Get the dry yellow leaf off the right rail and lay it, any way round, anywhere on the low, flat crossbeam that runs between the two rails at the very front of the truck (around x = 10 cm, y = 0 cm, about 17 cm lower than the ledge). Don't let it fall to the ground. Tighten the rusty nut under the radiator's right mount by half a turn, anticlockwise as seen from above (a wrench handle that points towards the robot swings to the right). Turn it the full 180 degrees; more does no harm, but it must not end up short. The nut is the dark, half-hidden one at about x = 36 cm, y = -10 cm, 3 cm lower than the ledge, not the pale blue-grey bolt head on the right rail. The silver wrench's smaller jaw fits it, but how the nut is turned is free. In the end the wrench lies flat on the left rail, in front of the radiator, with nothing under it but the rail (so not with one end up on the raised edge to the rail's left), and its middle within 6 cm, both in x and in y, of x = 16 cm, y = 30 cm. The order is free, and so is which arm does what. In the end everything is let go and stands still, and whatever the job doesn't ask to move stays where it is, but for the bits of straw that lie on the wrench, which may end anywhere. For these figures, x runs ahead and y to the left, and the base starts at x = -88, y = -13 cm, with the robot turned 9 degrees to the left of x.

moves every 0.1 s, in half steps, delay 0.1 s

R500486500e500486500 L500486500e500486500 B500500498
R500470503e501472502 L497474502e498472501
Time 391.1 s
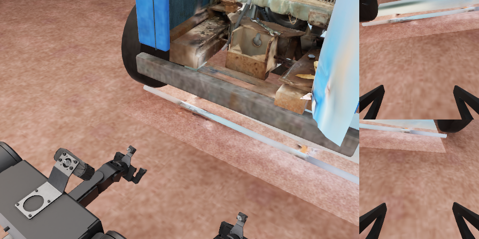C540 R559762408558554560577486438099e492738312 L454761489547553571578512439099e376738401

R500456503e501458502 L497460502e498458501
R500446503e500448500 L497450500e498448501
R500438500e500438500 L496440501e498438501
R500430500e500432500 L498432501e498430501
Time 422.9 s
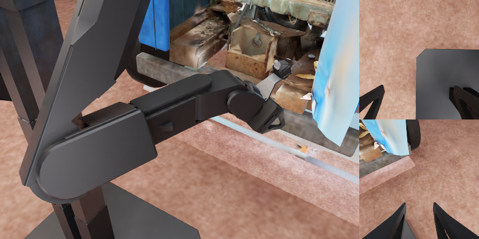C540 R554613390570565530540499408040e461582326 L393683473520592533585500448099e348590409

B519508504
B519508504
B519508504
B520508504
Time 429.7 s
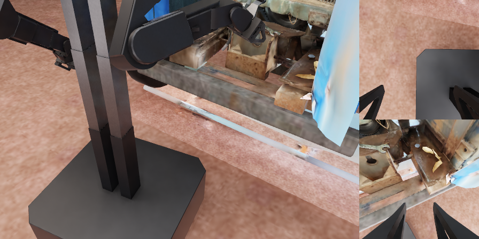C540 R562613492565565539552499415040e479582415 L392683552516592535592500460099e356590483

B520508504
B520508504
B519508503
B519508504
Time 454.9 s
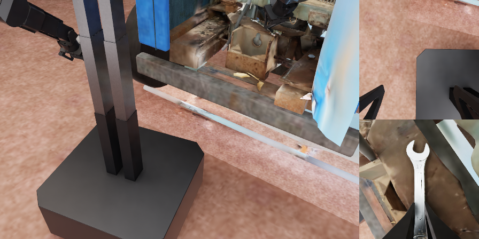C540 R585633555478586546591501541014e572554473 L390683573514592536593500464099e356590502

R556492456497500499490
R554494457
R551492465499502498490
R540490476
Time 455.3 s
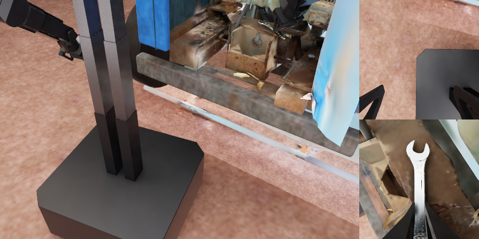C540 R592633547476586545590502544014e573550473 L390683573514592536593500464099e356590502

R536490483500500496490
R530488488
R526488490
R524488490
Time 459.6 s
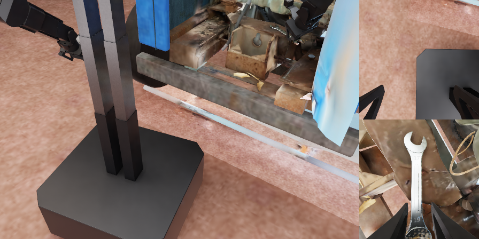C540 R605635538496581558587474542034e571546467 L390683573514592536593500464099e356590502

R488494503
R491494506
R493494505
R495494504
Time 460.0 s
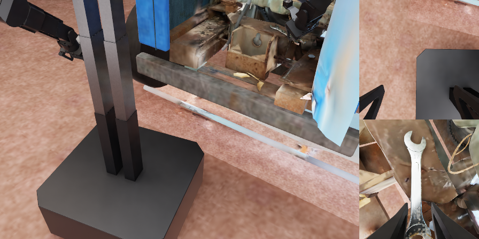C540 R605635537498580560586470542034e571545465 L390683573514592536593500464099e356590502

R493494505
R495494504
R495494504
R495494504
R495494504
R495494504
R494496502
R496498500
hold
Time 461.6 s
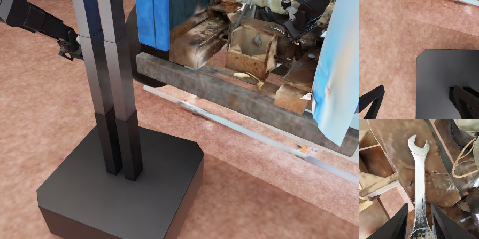C540 R603636538497579561586471543034e570546465 L390683573514592536593500464099e356590502

R503506503499498498465
R504504500497498499465
R506504500499500498478
R511498500499502496486
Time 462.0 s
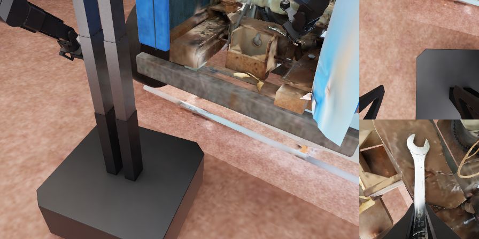C540 R602637537495579561585472544015e570547465 L390683573514592536593500463099e356590503

R511498500499502496486
R509498501499502496486
R508500499
R508500499
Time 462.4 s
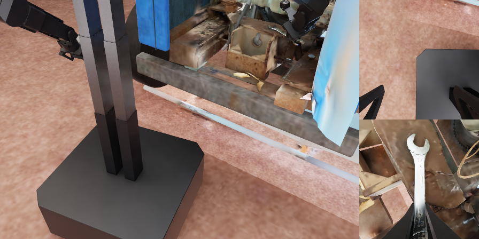C540 R602637537495579561585472544015e570547465 L390683573514592536593500463099e356590503

R509500501
R509500501
R508500499
R508500499
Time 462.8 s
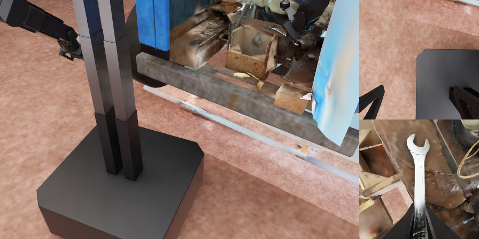C540 R602637537495579561585472544015e570547465 L390683573514592536593500463099e356590503

R509500501
R509500501
R508500499
R508500499
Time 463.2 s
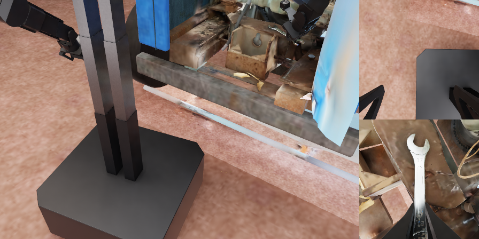C540 R602637537495579561585472544015e570547465 L390683573514592536593500463099e356590503

R508500499
R508500499
R509500501
R510492498
R509484494
R510474487499508498490
R504472483500510500490
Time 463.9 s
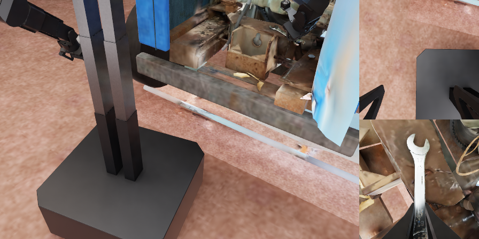C540 R602636536497580560587472541015e570546463 L390683573514592536593500463099e356590503

R509466479501510497490
R511464478503512497490
R508474488501506497490
R503484503
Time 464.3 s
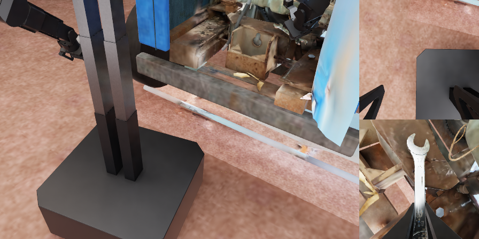C540 R603633530502580560590472534015e568542458 L390683573514592536593500463099e356590503

R504488511
R504488511
R508488510
R508488510
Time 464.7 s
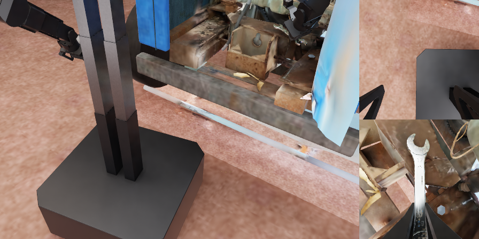C540 R602632530502580560590473534015e567542458 L390683573514592536593500463099e356590503

R508488510
R508488510
R508488510
R508488510
R508488510
R508488510
R507490508
R506490509
R504494505
R502494506
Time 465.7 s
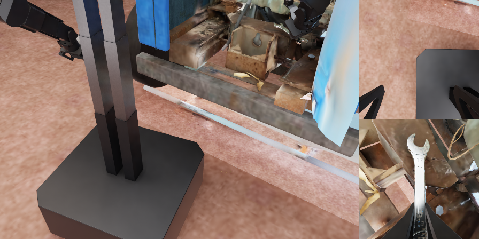C540 R603631530502580560590472534015e567541457 L390683573514592536593500463099e356590503

R502496506
R502496506
R502494506
R501496504
R501496504
R501496504
R501496504
R501496504
R501496504
R501496504
R497496482499516498490
R492498458495532498490
R480506444494536502490
R470520441496538506490
R486514454497538503490
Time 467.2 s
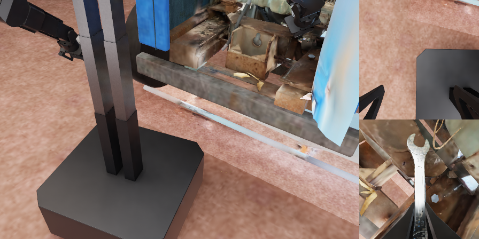C540 R604629526518581555594470515015e562542451 L390683573514592536593500464099e356590502

R498504468499536503490
R502504471498536501490
R503506469498538501490
R500510474499538507490
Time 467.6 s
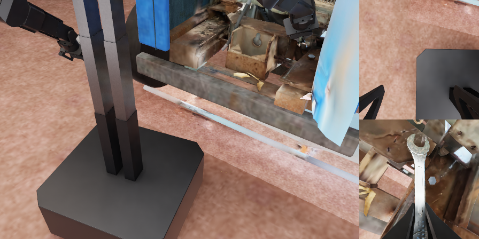C540 R606630519532582546594469489015e554548445 L390683573514592536593500464099e356590502

R505508481495536509490
R519496499493534509490
R522494506494532513490
R520506513496528510490
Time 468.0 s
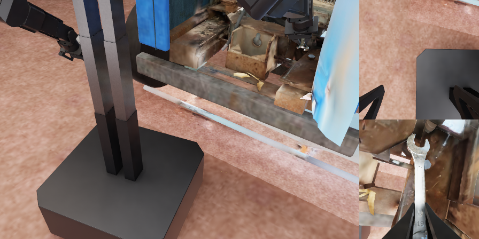C540 R608631515537587532590475464015e551554444 L390683573514592536593500464099e356590502

R516520513495526509490
R500538517496522506490
R492546518499518503490
R488540513499510503490
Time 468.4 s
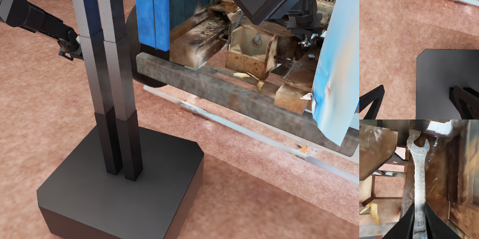C540 R613631521540589525583477450015e553560450 L390683573514592536593500464099e356590502

R481538506498512505490
R486526503497514503490
R484520515499510503490
R488518507
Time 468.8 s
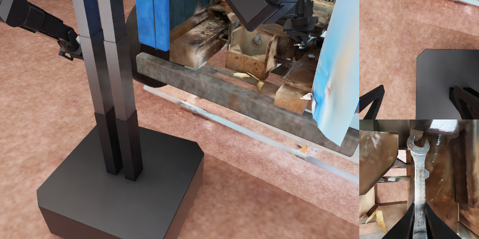C540 R612635524540589521578478442015e552566453 L390683573514592536593500464099e356590502

R484516509500504500490
R486514508498506501490
R480516514499506503490
R483512516501506502490
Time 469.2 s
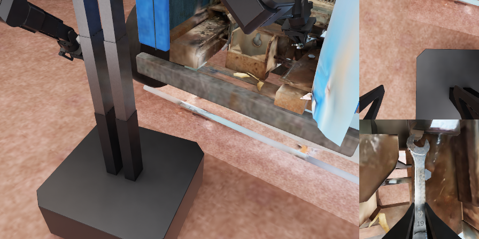C540 R611637526541589519575478438015e551569455 L390683573514592536593500464099e356590502

R484512513501504502490
R486512508
R488512503
R489510500
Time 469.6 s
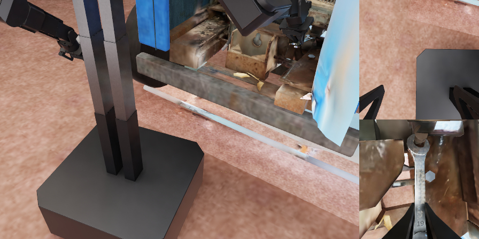C540 R610637528541589518574479436015e551571456 L390683573514592536593500464099e356590502

R491510499
R491510499
R491510499
R491510499
R491510499
R491508499
R495504498
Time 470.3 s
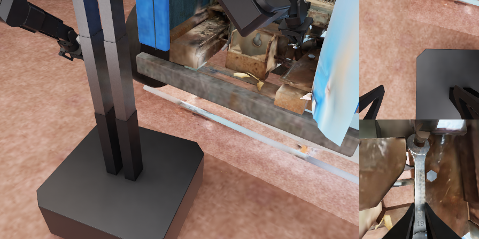C540 R609638528541589518574479436015e550571456 L390683573514592536593500464099e356590502

hold
hold
R494504502500506500490
R490508506502512499490
R487508511503506501490
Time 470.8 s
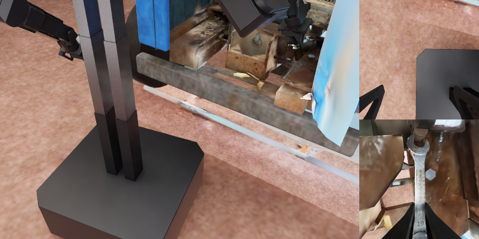C540 R609638528542589516571478433015e550572457 L390683573514592536593500464099e356590502

R490506513501506502490
R496502510500510500490
R498498516504508499490
R489504515503510501490
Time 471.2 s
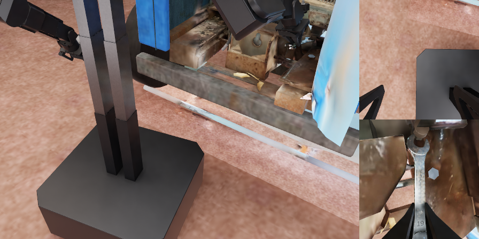C540 R608639530543589514567479429015e548576459 L390683573514592536593500464099e356590502

R489506511501514502490
R491502516503510501490
R496498512
R500498504
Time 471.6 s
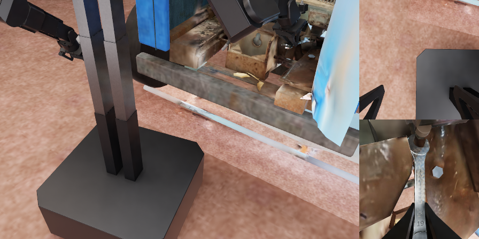C540 R606640532543589512561480424015e546580461 L390683573514592536593500464099e356590502

hold
hold
R500498504500502500490
R499498507500506500490
R498500512502508499490
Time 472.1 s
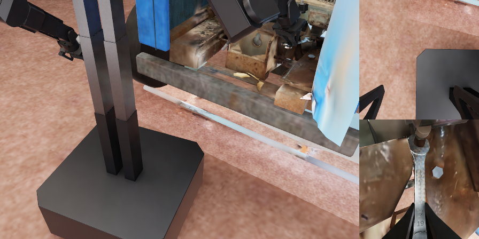C540 R607640532544589511560480423015e546580462 L390683573514592536593500464099e356590502

R497500514502508499490
R499500513503508501490
R503498512503506501490
R506500510500506500490
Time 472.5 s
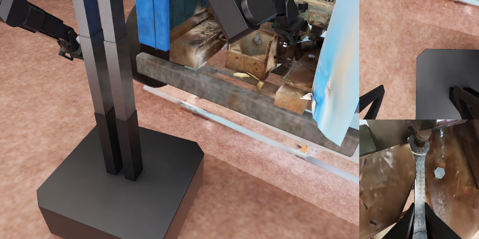C540 R606640534544589509555481419015e546583465 L390683573514592536593500464099e356590502

R510502509498508501490
R509504507
R512504504
R508504499
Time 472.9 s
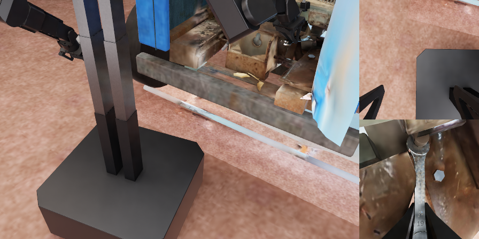C540 R608640536545589507552481417015e547584467 L390683573514592536593500463099e356590502

R506502500
R504502499
hold
hold
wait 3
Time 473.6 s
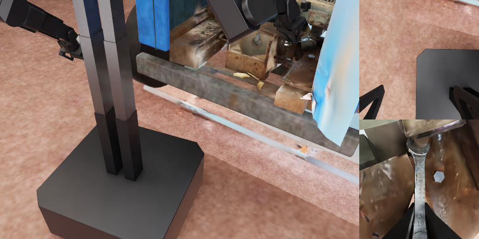C540 R609640536545589507552481417015e547584468 L390683573514592536593500463099e356590503

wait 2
R503496497500496500490
R508492493498490501490
R506494489499488503490
R511488489499486498490
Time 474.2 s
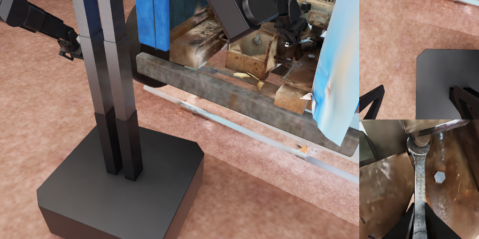C540 R609641535543590508555481419015e547583467 L390683573514592536593500463099e356590503

R510488487499484498490
R511490485499482498490
R513490484499480498490
R514488486497480499490
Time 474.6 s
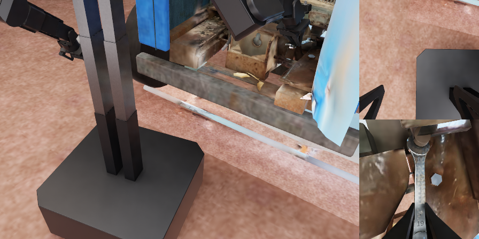C540 R611641533542590512564480426015e549579463 L390683573514592536593500463099e356590503

R513490484497480499490
R514490486499480498490
R516490485497480499490
R516490485497480499490
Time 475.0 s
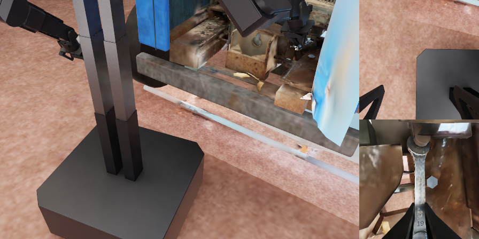C540 R613641530540590517574479437015e552573460 L390683573514592536593500463099e356590503

R516490485497480499490
R516490487500480500490
R517490489500480500490
R517490489497480499490
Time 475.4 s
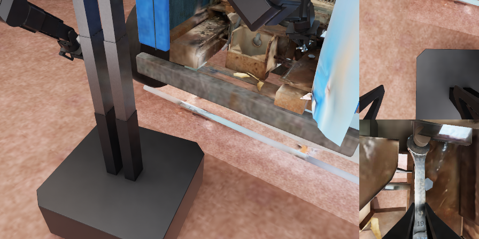C540 R616641528537590522583478449015e556568459 L390683573514592536593500463099e356590503

R517490489497480497490
R520488490497480497490
R520488492497478497490
R520486492497478497490
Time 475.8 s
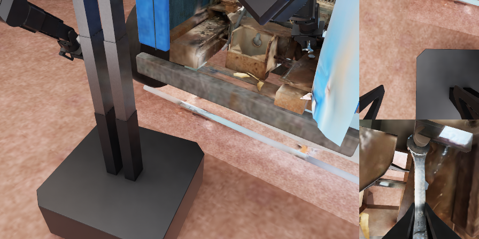C540 R619641526534590527589478461015e559562459 L390683573514592536593500463099e356590503

R520488492496478495490
R521486494496478495490
R522488496496478495490
R523488497495478493490
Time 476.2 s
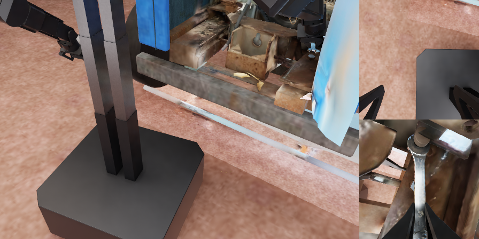C540 R622640525531590530594476475014e563557461 L390683573514592536593500463099e356590503

R521488498496480495490
R522488500496480495490
R522488500496478495490
R522488502498478494490
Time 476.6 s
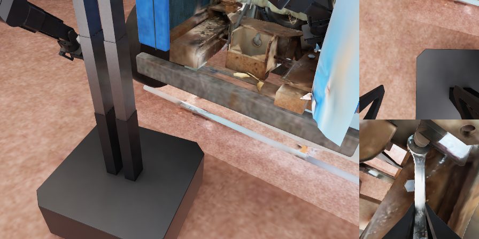C540 R626640524529590533596473489014e567553464 L390683573514592536593500463099e356590503

R520488503498480494490
R519488503498482494490
R515488505499488496490
R513490506499488498490
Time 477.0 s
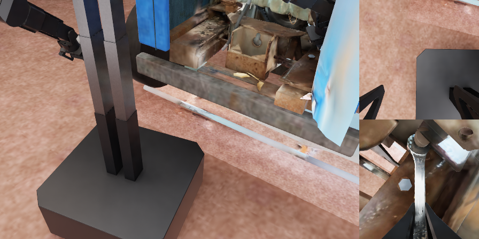C540 R629640523527590535596471502014e570551467 L390683573514592536593500463099e356590503

R517490504499484496490
R517488506499484496490
R517490506498484494490
R511490506499490496490
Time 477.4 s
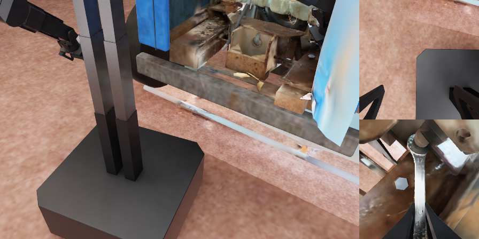C540 R631640523524590537594469512014e572549470 L390683573514592536593500463099e356590503

R504490505
R502492506
R502492506
R502492506
R504492505
R502492506
R502492506
R501492504
R502492506
R501492504
R502492506
R502492506
R501496504
R501500502
R498504501500500500490
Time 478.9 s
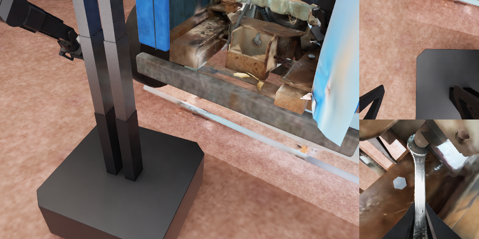C540 R632639523524590537594469515015e573549471 L390683573514592536593500463099e356590503

R497506499498502501490
R497508499
R497508499498502501490
R497504493496502500490
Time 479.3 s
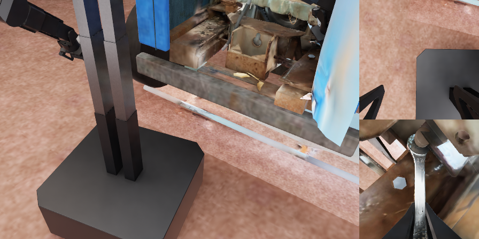C540 R632639524523590537594469515015e573549471 L390683573514592536593500463099e356590503

R497502486494504500490
R494500479492504501490
R493500477493502503490
R489498483495502504490
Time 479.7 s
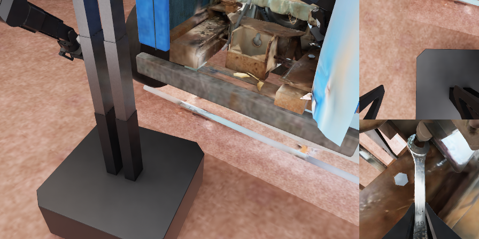C540 R631641521524592532594471515015e573549471 L390683573514592536593500463099e356590503

R491492488496506501490
R493492488
R493490492500504500490
R493488492503508501490
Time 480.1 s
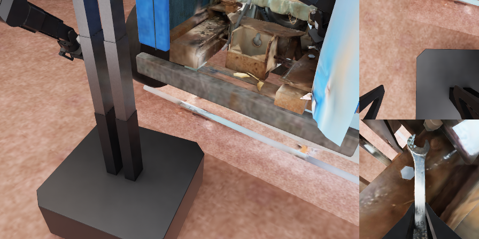C540 R629641519523593528596473512015e572548469 L390683573514592536593500463099e356590503

R491488493503506501490
R493492494
R496492500
R501492502
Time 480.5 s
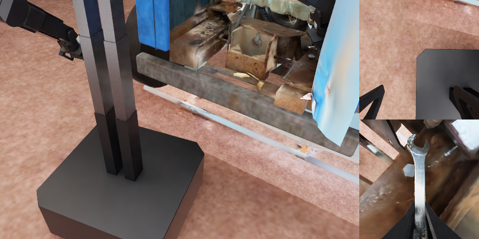C540 R627641517523593528596474509015e571548467 L390683573514592536593500463099e356590503

R500494500
R502494499
R502494499
R502494499
R501494497
R501494497
R502494499
R502494499
R502494499
R501494497
R488494498500510500490
R478494498503518501490
R465498503506518504490
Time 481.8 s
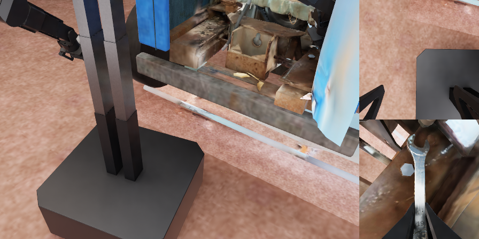C540 R628639517526593527596473503015e570548465 L390683573514592536593500463099e356590503

R461502505507520506490
R460504503509520505490
R462500502510520503490
R461498505510526503490
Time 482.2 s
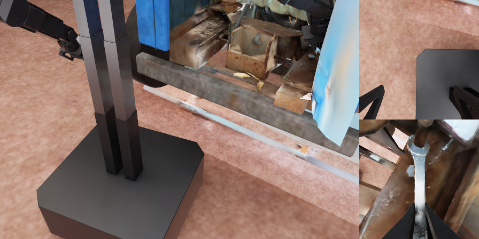C540 R623639517528592526596474487015e566551460 L390683573514592536593500463099e356590503

R456500509512528502490
R452502515513528501490
R452502515512528502490
R457496522512528502490
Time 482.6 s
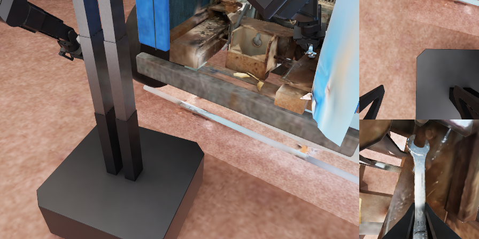C540 R616640518534591524590475465015e558558454 L390683573514592536593500463099e356590503

R462492524509528501490
R468490528509526501490
R475486534508522499490
R489482526506512498490
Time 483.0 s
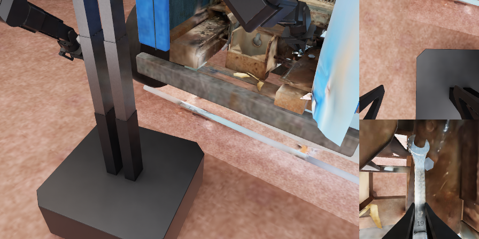C540 R609641520538591519581477445015e551566452 L390683573514592536593500463099e356590503

R494488522506506498490
R498494516504508499490
R495496519502508499490
R494498517502508499490
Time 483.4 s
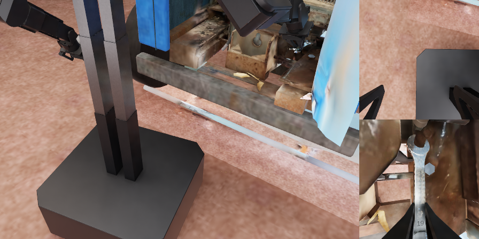C540 R609640524540590518576478439015e549570454 L390683573514592536593500463099e356590503

R492498518502508499490
R492500518503508501490
R491500514
R494498507
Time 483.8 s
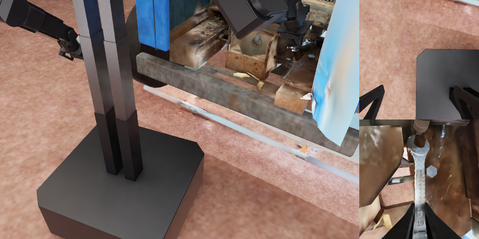C540 R609640527541590517572479434015e548573456 L390683573514592536593500463099e356590503

R496498500
R496498500
R496498500
hold
hold
